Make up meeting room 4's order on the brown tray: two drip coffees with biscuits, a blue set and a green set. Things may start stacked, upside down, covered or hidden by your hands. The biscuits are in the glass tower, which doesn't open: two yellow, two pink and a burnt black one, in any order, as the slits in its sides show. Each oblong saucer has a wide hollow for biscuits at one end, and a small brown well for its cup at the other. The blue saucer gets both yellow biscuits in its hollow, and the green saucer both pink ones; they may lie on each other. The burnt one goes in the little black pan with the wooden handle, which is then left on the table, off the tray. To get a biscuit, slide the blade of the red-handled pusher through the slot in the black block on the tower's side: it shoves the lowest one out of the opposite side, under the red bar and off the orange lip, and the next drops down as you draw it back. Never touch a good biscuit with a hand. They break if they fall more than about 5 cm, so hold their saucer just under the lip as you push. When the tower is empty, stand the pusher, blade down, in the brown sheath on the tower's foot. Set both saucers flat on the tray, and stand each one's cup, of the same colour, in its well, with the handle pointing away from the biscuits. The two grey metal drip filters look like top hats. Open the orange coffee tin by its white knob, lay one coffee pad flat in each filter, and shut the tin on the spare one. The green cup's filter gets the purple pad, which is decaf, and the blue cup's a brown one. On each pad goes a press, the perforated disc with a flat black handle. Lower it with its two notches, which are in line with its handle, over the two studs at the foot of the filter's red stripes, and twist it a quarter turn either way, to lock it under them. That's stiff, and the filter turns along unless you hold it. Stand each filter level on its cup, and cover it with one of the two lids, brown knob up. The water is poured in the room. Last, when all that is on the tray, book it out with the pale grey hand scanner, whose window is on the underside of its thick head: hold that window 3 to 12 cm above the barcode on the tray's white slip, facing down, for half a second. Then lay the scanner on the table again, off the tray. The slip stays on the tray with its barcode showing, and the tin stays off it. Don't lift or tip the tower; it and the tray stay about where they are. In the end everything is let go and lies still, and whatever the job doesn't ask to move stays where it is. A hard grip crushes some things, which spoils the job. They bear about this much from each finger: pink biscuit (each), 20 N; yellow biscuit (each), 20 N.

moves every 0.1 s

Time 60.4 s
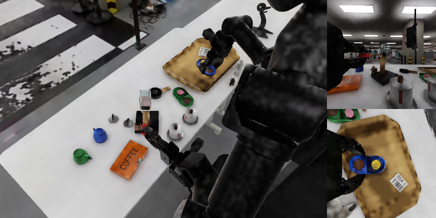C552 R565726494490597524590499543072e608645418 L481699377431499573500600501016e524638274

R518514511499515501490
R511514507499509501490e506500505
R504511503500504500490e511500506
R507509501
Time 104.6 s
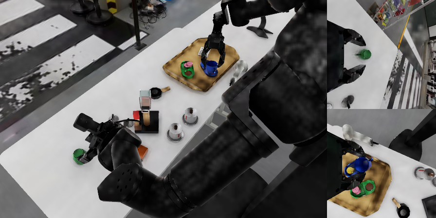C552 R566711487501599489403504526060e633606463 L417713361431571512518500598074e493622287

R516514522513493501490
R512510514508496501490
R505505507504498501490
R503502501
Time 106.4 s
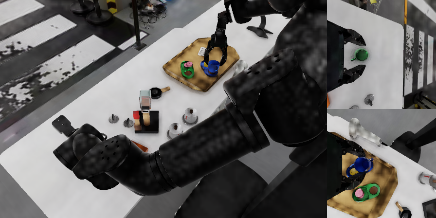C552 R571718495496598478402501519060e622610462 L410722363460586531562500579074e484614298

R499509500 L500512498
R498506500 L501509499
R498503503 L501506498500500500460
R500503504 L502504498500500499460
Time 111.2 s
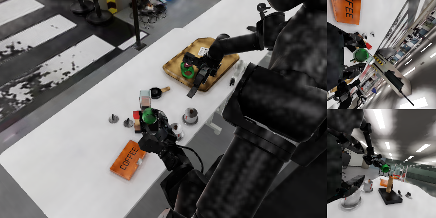C552 R529688416449490415480598501080e608633441 L487686386458514590562432540060e515627265

R481486457473519492500 L554483515521498500490
R486489471481513494500 L547485513518498500490
R492493479487508497500 L541486511516498500490e543525516
R495495493494505499500 L525489507511498501490e532516512
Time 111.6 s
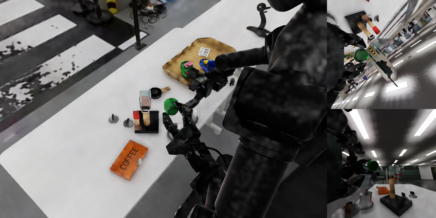C552 R524684405434476429486597480080e615640432 L508680392458492590561424522060e530639272

R499498497 L514492504507498501490
L500494500504498502490
R499498501 L496496500
L494497499
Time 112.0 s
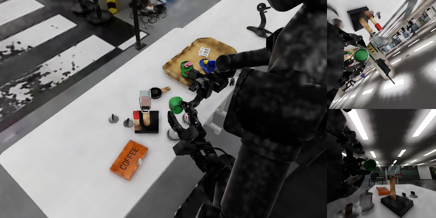C552 R523684404433475430486597479080e616641431 L511679393457488590561423519060e535641274

L494496500
L494495500
L494495500
L496496500
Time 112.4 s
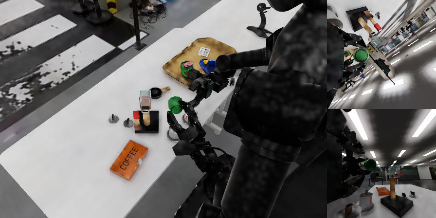C552 R523684404433475430486597479080e616641431 L510679392457488589562424519060e535641274

L497497500
L498498501
L498499500
hold
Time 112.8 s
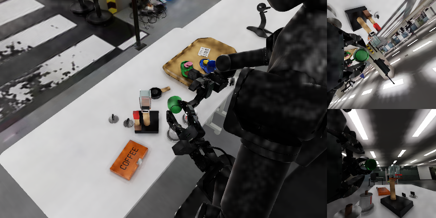C552 R523683404433475430486597479080e616641431 L510678393456487589562424519060e535641274

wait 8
R495500498
R490499497
R482496492500499500500
R477494490
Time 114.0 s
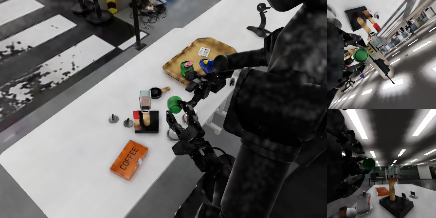C552 R519683403433476429487597479080e613641430 L510678392456487589562424519060e535641274

R476492486
R477492485
R482492486
R485492488
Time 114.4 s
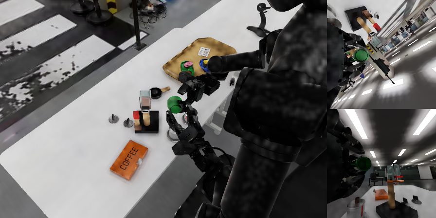C552 R511681397434476429487597479080e609641428 L510678392456487589562424519060e535641274

R490495491
R494497493
R497498496500500500460
R498499498500500500460
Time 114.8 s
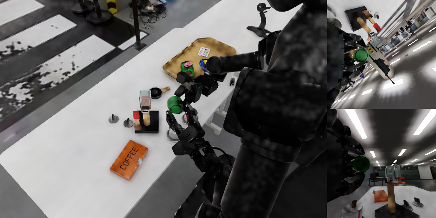C552 R509680395434476429487597479067e608642427 L510678392456487589562424519060e535641274

R499499499500500500460
R499500499500499500460
R499500499500499500460
R499500499500500500460
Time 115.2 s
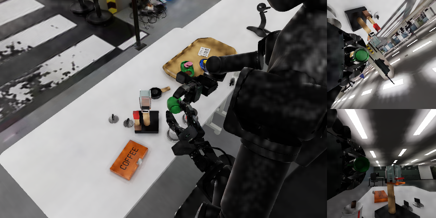C552 R509680395434476429487597479060e608642427 L509678392456487589562424520060e535641274

hold
hold
hold
hold
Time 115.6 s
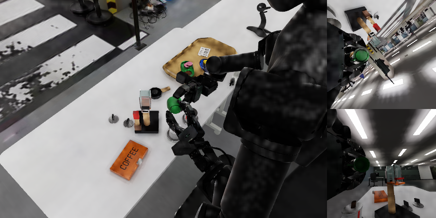C552 R509680395434476429487597479060e608642427 L509678392456487589562424520060e535641274

L501500501500501500516
L501500500500501500516
L501500500500500500514
L500501499499499499507
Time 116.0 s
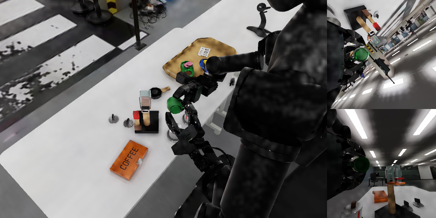C552 R509680395434476429487597479060e608642427 L509678393457487589562424519073e535641273

L502502496
L505502492
L508504482
L511505475
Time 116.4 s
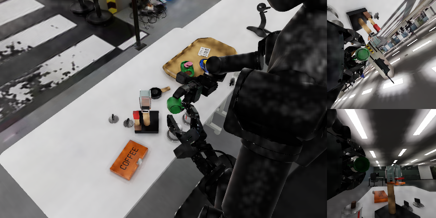C552 R509680395434476429487597479060e608642427 L512678388456487589562424519074e536640271

L513507472
L514507473
L510506480
L507505486
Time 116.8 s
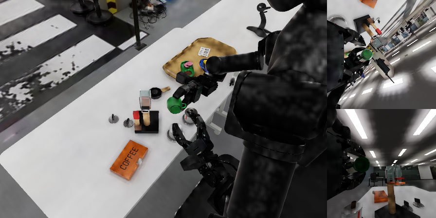C552 R509680395434476429487597479060e608642427 L516680380456487589562424519074e538638267

L502503492
L501503496
L500502498
L500502499
L500502499
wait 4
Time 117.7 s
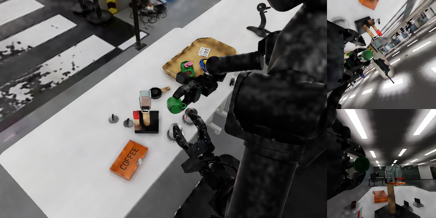C552 R509680395434476429487597479060e609642427 L517680378456488589562424520074e538637266

R502502505502501498490 L494502498498502502500
R503503510504503496490 L487505495495503503500
R506506522508508492490 L471509492490505505492
R508509530511511489490 L460511492487507507492
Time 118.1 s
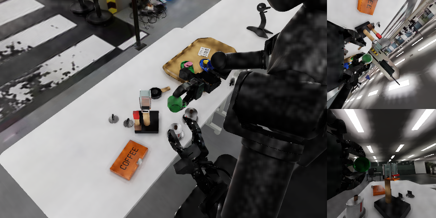C552 R509682398429486431493599487060e614642427 L513684376461494592565427523073e532634263

R512513542515514485490 L444514491483509511484
R513514548518517482490 L438516493480510512488
R516514553520518481490 L433517499479511512482
R517515554520519481490 L435517506479511512487
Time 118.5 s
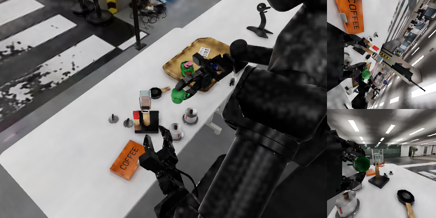C552 R515691420416528453524596514060e634643422 L488695372476521595579448532054e511620260

R516515556521519480490 L435516514480511512481
R516515555521519480490 L436517519480511512486
R514513554521519480490 L437517528479511513483
R514514552520519480490e501505478 L438516533479510513488
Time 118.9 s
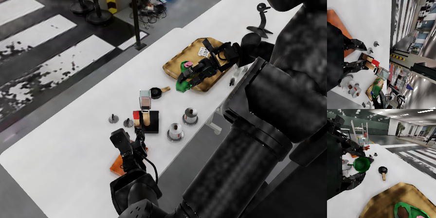C552 R522699443423563491558575531060e642643415 L465706379487548587591472530034e499616268

R513513552520519481490e493507481 L442513542481510513488e479512543
R512513553521519481490 L446514546480511512493e480515555
R512513551521519480490 L454510546483508510495
R509512549520518480490 L459505542486507509500
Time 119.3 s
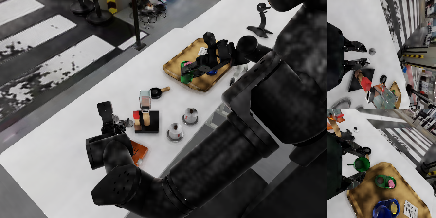C552 R530707467450580533586542529060e636646409 L447713395489569572598494521025e491620287

R508512549520518480490e469505508 L474505529489505506500
R508514550520518480490e464503514 L483502520493503504500
R506513543518514482490 L491501509497502502500
R504512536515512485490 L496499504
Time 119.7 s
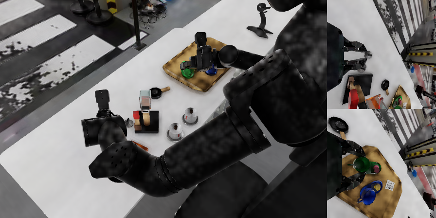C552 R535712487484575564599509513060e623647413 L441715402489574566599500516025e488621299

R503509525510509490490 L498499500
R501506516506506494490e481496515 L499498501
R500502508503503497490e492496513 L499498501
R498499505
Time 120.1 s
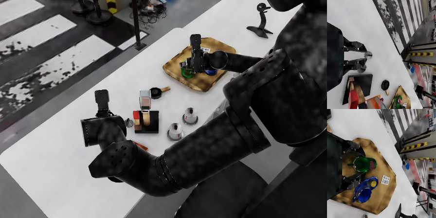C552 R536714493496571570600500506060e616647416 L441715402489574566599500516025e488620299

R498499501
hold
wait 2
R499499500498501500490 L499502507
R498499499495501500490 L499504513500502500500
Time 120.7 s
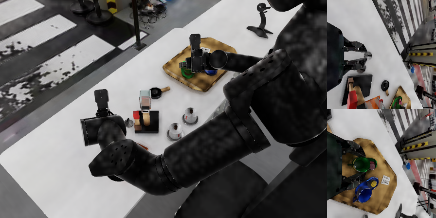C552 R536714492496572569600500506060e616646417 L441715403490574566599500516025e488621302

R498498500493501500490 L498508524500504500500
R498497500491501500490e498495516 L495513528500504501500
R499496501492502500490e498494517 L496515524500503501500
R499495503495501499490 L496517515
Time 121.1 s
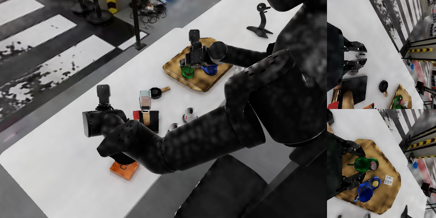C552 R535714492498580560600500503060e615645421 L440720414493574567600500510025e490623315

R498501499497500499490 L496514505
R500504500 L498510501
R500509500 L498506498499500500475
R499512500e500498505 L500503500499500500475
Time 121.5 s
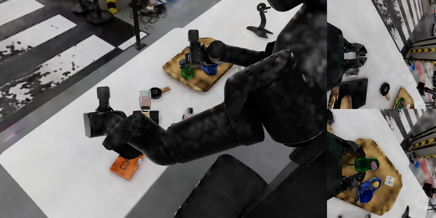C552 R535716492498581559600500503060e613645422 L439723414493574566599501510012e492624321

R499511498e501498507 L500500501500500500484
R500507500 L500500501500500500495
R500504497 L500500500500500500494
R500502495498500500490 L501500501500500500494
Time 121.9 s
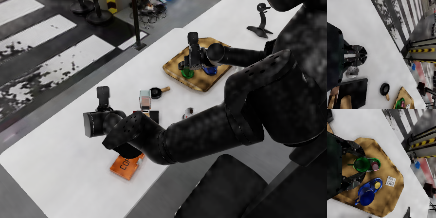C552 R535718492498581559600500503060e613644423 L439723414493575566599501510006e492624321

R500502493
R501502493
R501503495492500500490
R501504498486500500490e497492518
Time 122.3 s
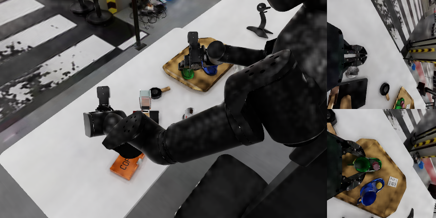C552 R535719490498585553600501503060e613643425 L439723414493575566599501510006e492624321

R501504504485499499490e494489523
R501504505486499498490
R502504503491500499524
R503503501497500500524
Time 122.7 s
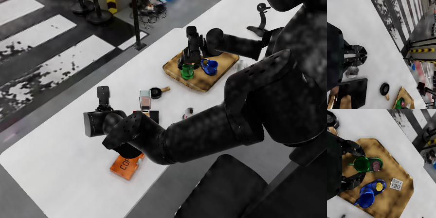C552 R535719492498592540600500504066e610640431 L439723414493574566599501510006e492624321

R503503498499500499521
R501501499499500500511
hold
hold
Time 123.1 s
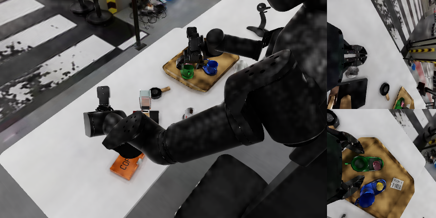C552 R535720492498592539600500503083e611640431 L439723414493574566599501510007e492624321

hold
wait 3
R500500500503500500500 L500499500
R500500500506500500500 L500497500
R499501499510500501500 L499493499
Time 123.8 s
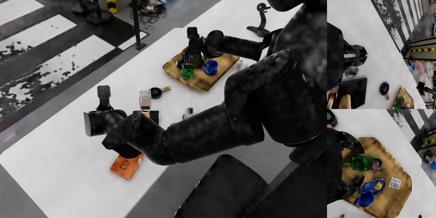C552 R535719493498589545600500503083e612641430 L440723415493575566599501510007e492624320

R498502498512500501500 L498489498
R499503496513500501500 L499487495
R499502496513500501500 L500486492501498500494
R499503495513499501500 L503488476501495500494
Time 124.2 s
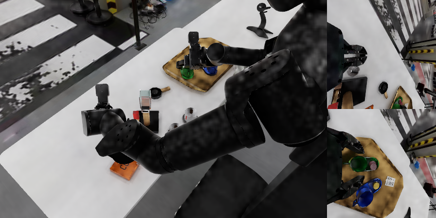C552 R535718494497578562600502503083e614644425 L439718411491574566599501513007e490622311

R498502496513499501500 L508490463500493499494
R500503496513500501500 L514490450500491499494
R499503497513500501500e497502493 L520487448501490500494
R500504496513500501500e495501495 L529486447500490499494
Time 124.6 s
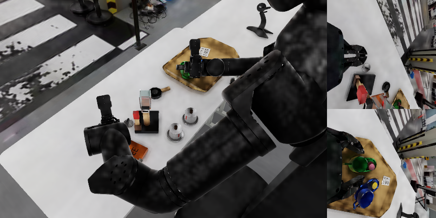C552 R535719494496565576600504503083e613645420 L444713391481574564596501528007e490618287

R499502499514499501500 L535485450500490499494
R498501499510500501500 L542485457500490500494
R498502497507500500500 L548488460500489499494e518483455
R498500499504500500460 L556495469501490498494e519490465
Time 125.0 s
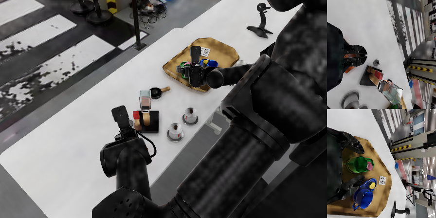C552 R535719494495554584600504503083e610646418 L457708375471574561591501542007e495611269

R499501498501500500460 L557501473501489499494
R499499500501500500460e500498508 L561511480500489499494
R499499500500500500460e500497509 L563519485500490498494
R498499501501499500460 L557526492500491497494
